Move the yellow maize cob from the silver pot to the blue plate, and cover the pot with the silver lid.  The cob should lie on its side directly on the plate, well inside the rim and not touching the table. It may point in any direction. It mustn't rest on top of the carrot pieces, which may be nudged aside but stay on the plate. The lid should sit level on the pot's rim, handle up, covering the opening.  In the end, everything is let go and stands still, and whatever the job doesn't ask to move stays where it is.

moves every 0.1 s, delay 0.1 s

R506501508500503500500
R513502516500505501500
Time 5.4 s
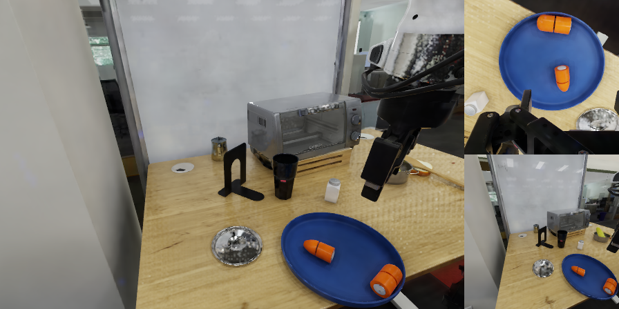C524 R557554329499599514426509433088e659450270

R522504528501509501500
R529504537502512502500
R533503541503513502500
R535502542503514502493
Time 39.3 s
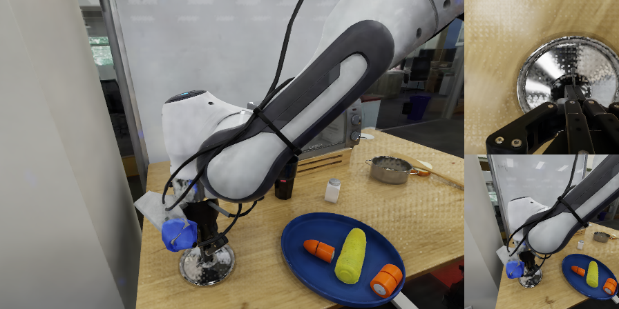C524 R481604341500600500432500573003e585483321

hold
hold
R499489501
R498478501
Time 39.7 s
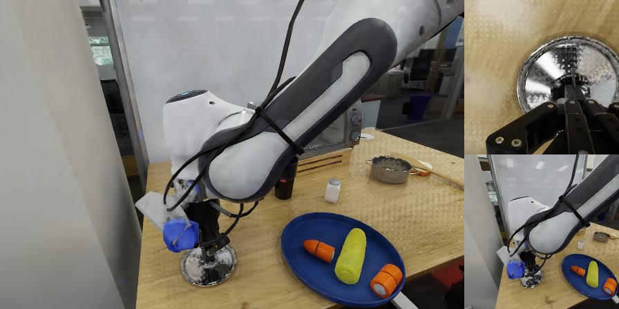C524 R482604341501600500431501573003e586482320

R499459501
R500443500
R515439505
R528440509
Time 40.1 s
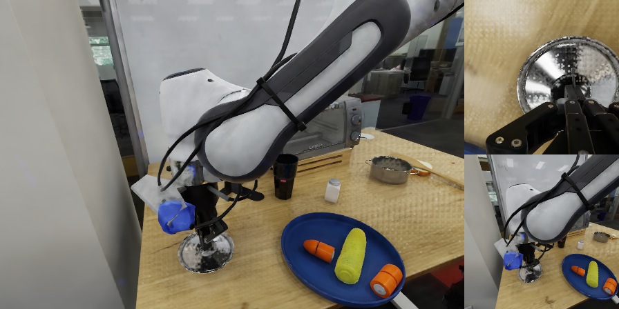C524 R482593342500600500433500574003e589478319

R541459513
R550478517
R554492518
R540500512
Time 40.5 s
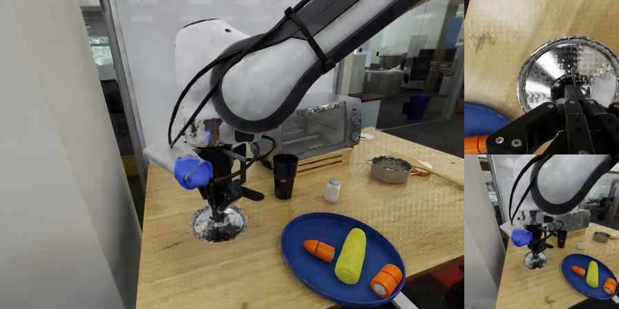C524 R491580346501600501433500574003e597468316

R537500511
R536499511500498502496
R540497514500497502496
R531496512500497503496
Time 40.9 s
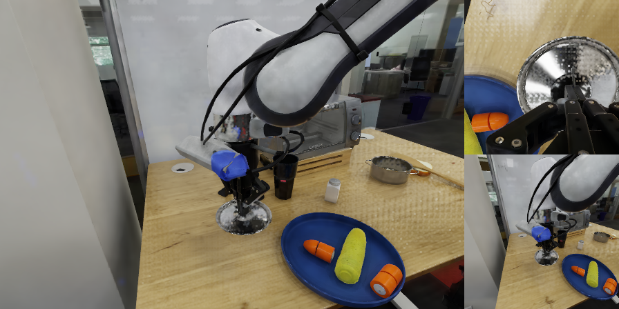C524 R504580350502600500433502575003e604463315

R532495513500497503496
R534495514500498503496
R539495516500498502496
R530496514500497502496
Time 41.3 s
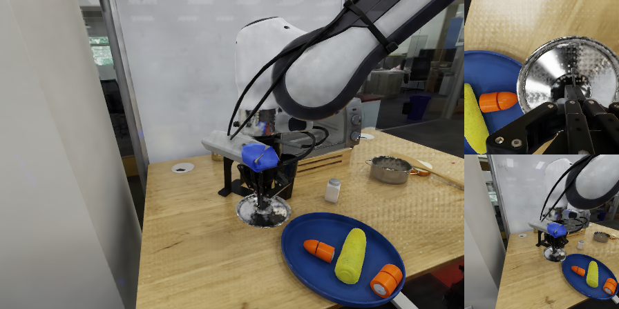C524 R515579354502600499433502575003e611458313

R531495515501497502496
R532495515501497503496
R537495517501497503496
R529496514501497503496
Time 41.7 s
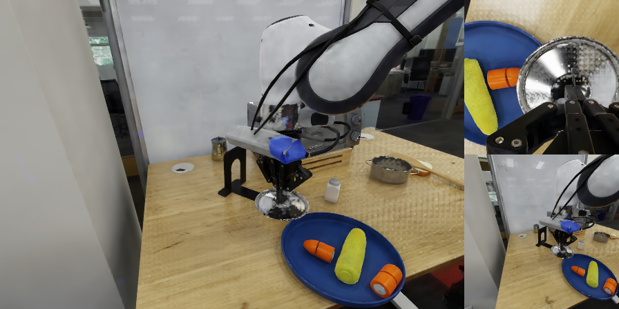C524 R527579358502600499434502575003e618455311

R531495515501497502496
R532495516501497502496
R536495518501497502496
R527495516501497502496
